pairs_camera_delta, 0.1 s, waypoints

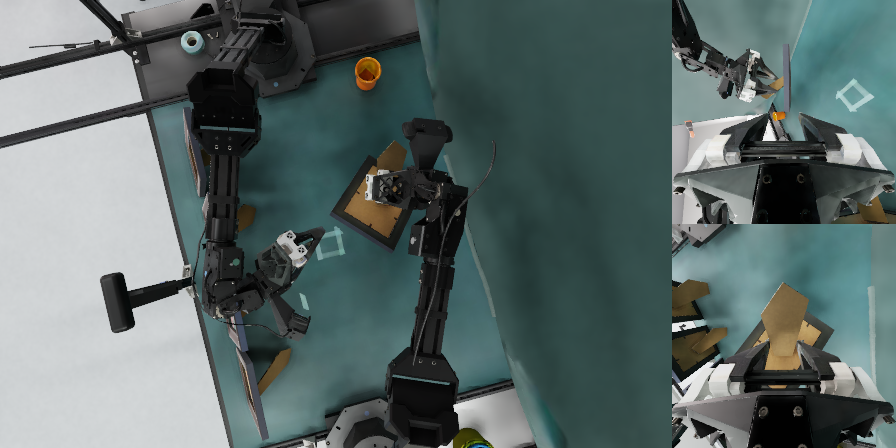R 105 -73 790, -31 -14 94, 95 1 31, 45. L -37 28 725, 72 -49 50, -29 44 85, 51. Camera 940, 0 -4 -100

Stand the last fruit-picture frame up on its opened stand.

R: position x=-7 y=-3 z=-31 rotation rx=+3.7 ry=+0.1 rz=-0.7 grip=-45 | L: position x=+1 y=+0 z=+1 rotation rx=-0.5 ry=+0.4 rz=+0.4 grip=+1
